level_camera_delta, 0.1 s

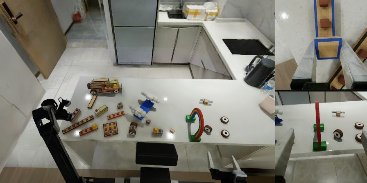R 401 721 200, 11 2 99, 99 2 -11, 99. L -475 892 519, 17 87 47, 94 0 -35, 31. Camera 957, 0 77 64, 100 -1 0

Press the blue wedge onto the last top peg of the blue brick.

R500500500 L500504502500499498469
